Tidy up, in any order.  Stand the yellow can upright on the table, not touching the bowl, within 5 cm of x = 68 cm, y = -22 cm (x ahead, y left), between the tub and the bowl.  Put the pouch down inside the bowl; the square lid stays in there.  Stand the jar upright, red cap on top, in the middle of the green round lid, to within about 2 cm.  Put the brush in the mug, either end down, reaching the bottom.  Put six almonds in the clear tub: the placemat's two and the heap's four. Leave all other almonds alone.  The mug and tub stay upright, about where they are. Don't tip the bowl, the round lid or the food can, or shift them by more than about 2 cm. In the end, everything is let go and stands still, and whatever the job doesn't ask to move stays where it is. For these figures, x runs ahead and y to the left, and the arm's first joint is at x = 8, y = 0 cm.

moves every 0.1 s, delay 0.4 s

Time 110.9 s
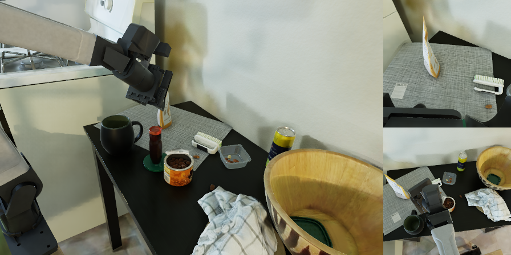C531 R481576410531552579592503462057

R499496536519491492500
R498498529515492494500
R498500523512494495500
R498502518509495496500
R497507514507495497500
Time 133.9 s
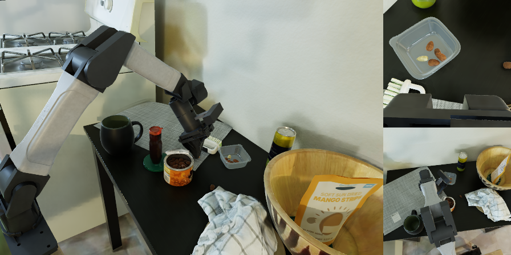C531 R514620405556579475461499408009

R499502499
R499502499
R499502499
R499502499
R501491501502500498492
R503480503503500496492
R505462506507499493492
R508444508510499490492
R510428510513500488492
R512430511512500487492
R513424512513500486492
R524440506508497488492
R537452502504495489492
R547459499501493490492
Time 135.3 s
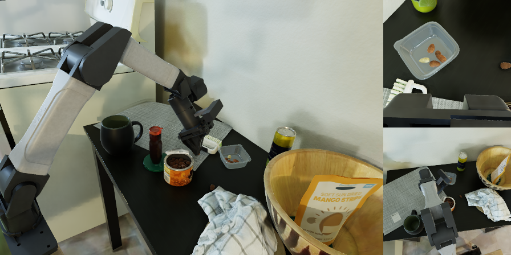C531 R514612405558579479460506408009

R553465499499492490492
R551475499497490492492
R547480499495489493492
R543489498493489495492
R539492499493489496492
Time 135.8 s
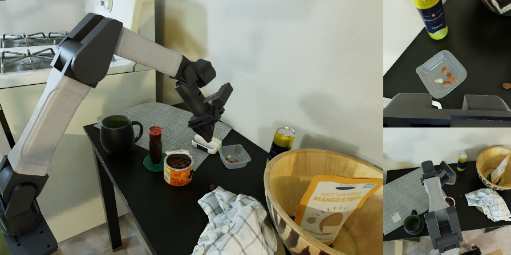C531 R526602404564575484463512408009

R530491500495491496492
R516495500495493498492
R506495501496495498492
R503493503497496498492
R503488504499497497492
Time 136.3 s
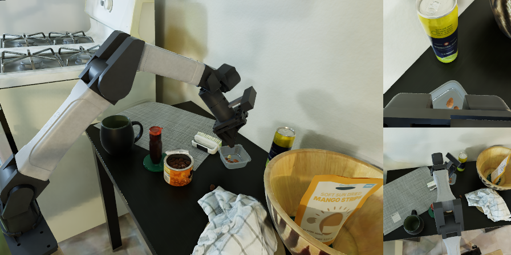C531 R542607402566574484471506404009

R503487504499497497492
R504487504499497497492
R504488504499498497492
R504489504499498497492
R504487504499498497492
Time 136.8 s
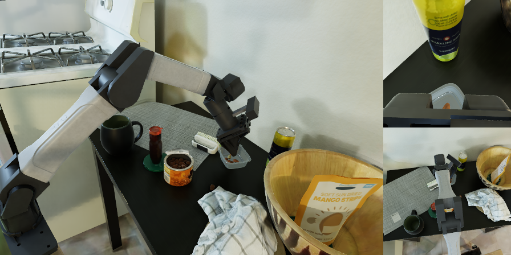C531 R543613401563575483473501404009

R504485504500498496492
R505483505500498496492
R505482505500498496492
R505482505500498496492
R505481505500498496514
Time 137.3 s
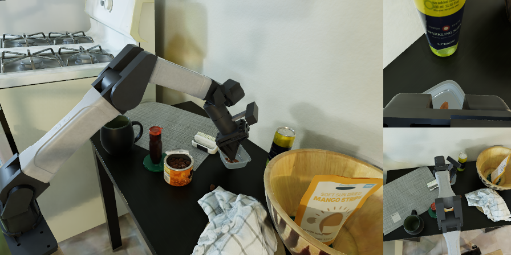C531 R542617401562577482474498403009

R505481505500498496513
R504481504500498496512
R504482503500498496500
R503484502500499497500
R504485501500500497500
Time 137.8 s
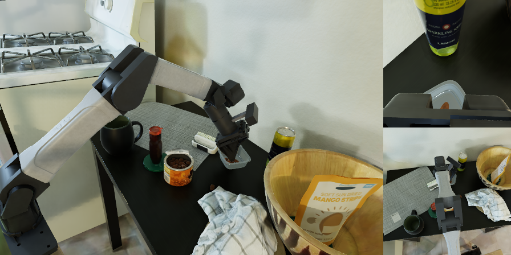C531 R542617401562577482474499403024

R504485501501500497500
R503487500501500497500
R501490499
R501490500
R501494500
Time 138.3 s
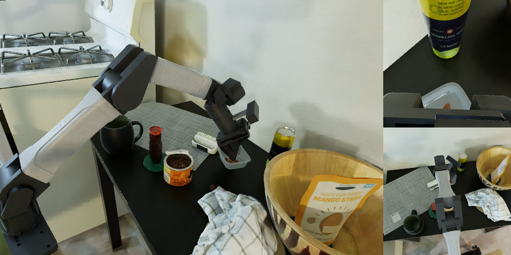C531 R543616401563576483476498403020

hold
R499504499
R498505499
R499503500
hold
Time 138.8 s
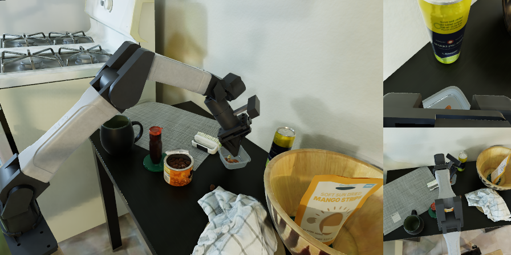C531 R544612401565574483476500403020

R501499501
R501499501
hold
hold
hold
R502485502502500497500
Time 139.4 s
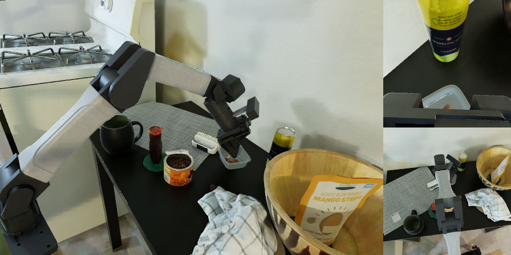C531 R543613401564575483476499403020

R504470504504500495500
R506451505506500492500
R507436505508500490500
R492451511504503490500
R477473517499505492500
R465496521495506495500
R456514524492506498540
R454519520490508499540
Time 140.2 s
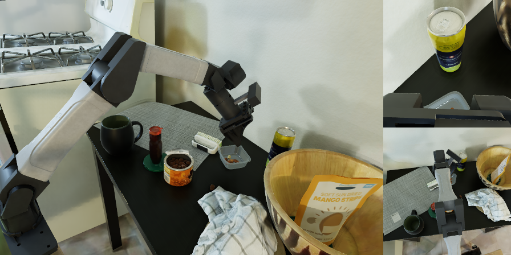C531 R545597402571569487475508403020

R458515513490510498540
R461515510490512495519
R462517511491513493506
R463519513491513491500
R464526513491512491500
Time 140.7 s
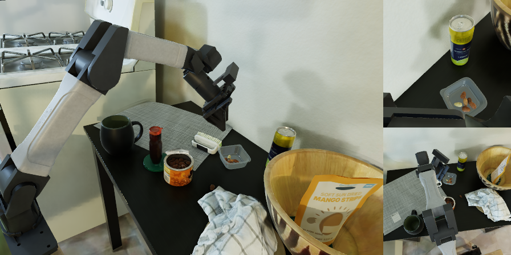C531 R530593415576562481472505404068

R468529509491511492500
R474529503491510493500
R481525499492509494500
R486521497493507495500
R489520496493506495500
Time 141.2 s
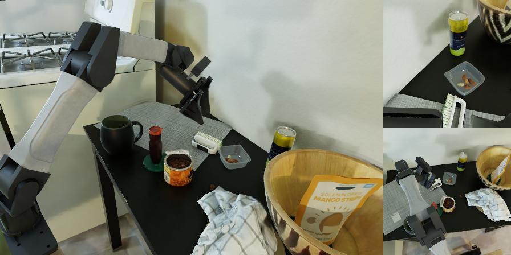C531 R515594425581551470463504407073

R490520497493505496500
R491522498493504497500
R491523498493504498500
R490523497493503498500
R491522498493503498500
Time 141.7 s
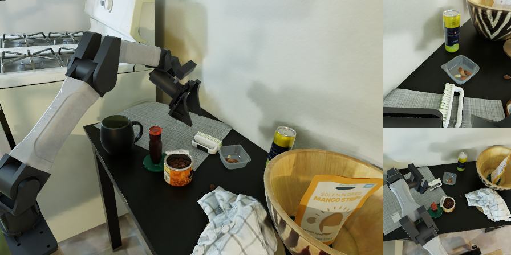C531 R509598427582543462456504410073

R491521497493502498500
R493519497494502499500
R494518495494501500500
R496516496495501501500
R497516496495500501500
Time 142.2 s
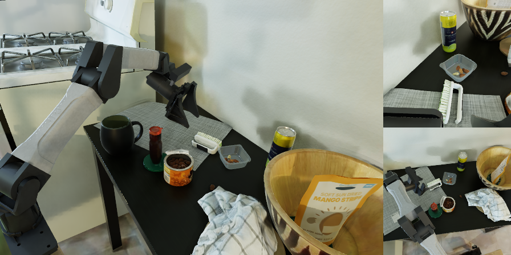C531 R507600429582539459453505412073

R497516497495500501500
R497517497495500501500
R497516497495500501500
R497512498496500501500
R498503500
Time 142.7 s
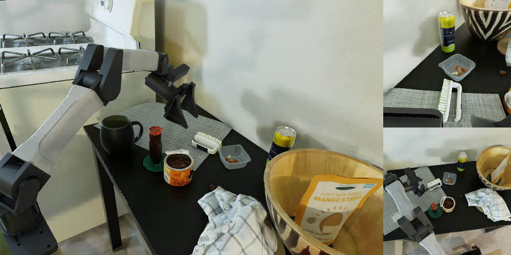C531 R506601428582538457452504412073

R500496502
R501494502
R501497501
hold
hold
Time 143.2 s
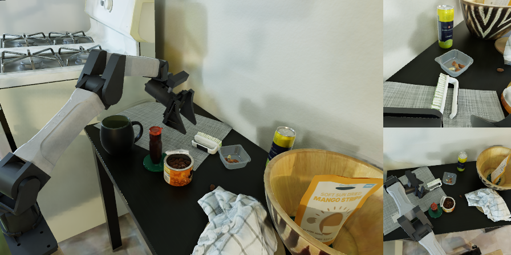C531 R505605427581537455452499412073

R509509498
R516517496
R517518496
R518518496
R519515497
R515514497
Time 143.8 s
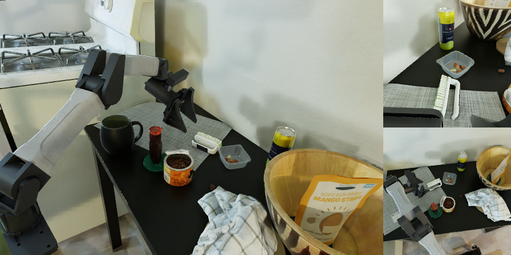C531 R506607428582536456453499412073

R512513498
R511511499
R510511499
R508511497
R507512495
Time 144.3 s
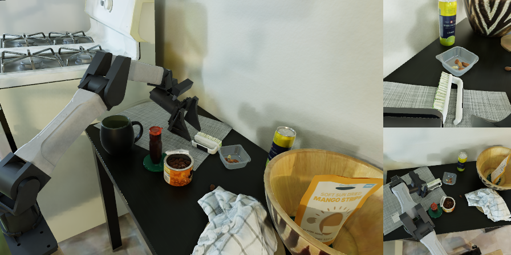C531 R510613426582536456453499412073

R507514494
R506516493
R507514494
R506512494
R505510495
